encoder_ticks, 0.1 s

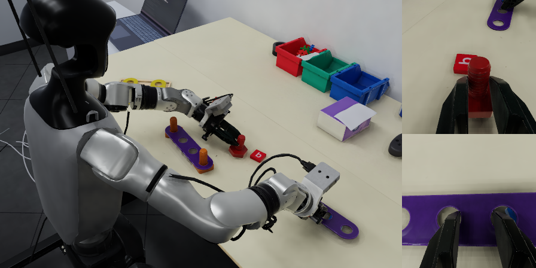R joints -42 -61 36 27 74 34 -4, 386 -297 17, 70 1 -71, 0 -100 -2, 31. L joints -60 21 -47 50 -36 2 -44, 385 -32 42, 31 -87 -38, -94 -33 1, 20. Camera -188 -595 708, 49 61 -63, 78 -63 0
1571,1349,2459,2353,2894,2440,2008,31,1363,2284,1518,2613,1634,2066,1546,20

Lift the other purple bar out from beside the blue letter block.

1568,1357,2469,2360,2888,2446,2012,0,1367,2284,1516,2606,1635,2071,1551,42
